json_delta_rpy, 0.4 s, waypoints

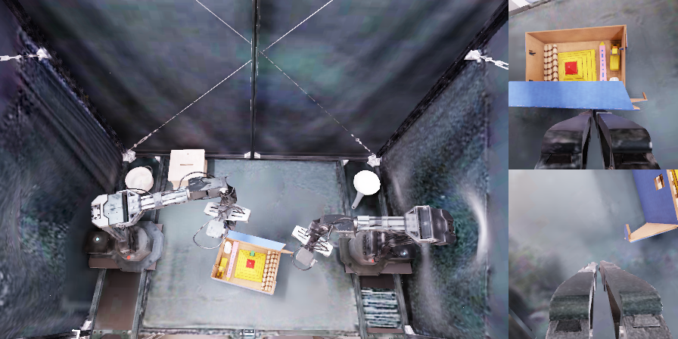R -22 -208 98, -28 19 -94, 52 85 1, 0. L 27 70 241, -37 -7 -93, 22 96 -17, 0. Camera -224 7 1250, 43 -1 -90, 1 -100 2

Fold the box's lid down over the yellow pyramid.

{"right": {"position": {"x": 11.3, "y": -12.4, "z": -1.0}, "rotation": {"roll": -0.3, "pitch": 0.9, "yaw": 9.6}}, "left": {"position": {"x": -55.6, "y": 16.3, "z": -15.8}, "rotation": {"roll": 0.6, "pitch": 1.2, "yaw": -0.9}}}
